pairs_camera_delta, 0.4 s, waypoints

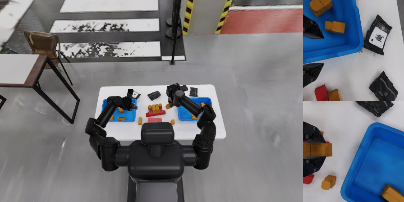R 171 29 1470, 2 51 86, 40 78 -48, 25. L -169 59 1509, 11 17 98, 98 16 -13, 47. Camera 1437, -2 -52 -86

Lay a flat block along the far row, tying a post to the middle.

R: position x=-60 y=-17 z=-2 rotation rx=+0.3 ry=+5.3 rz=+8.8 grip=-25 | L: position x=-30 y=+4 z=+4 rotation rx=-0.7 ry=-6.2 rz=-10.0 grip=-1
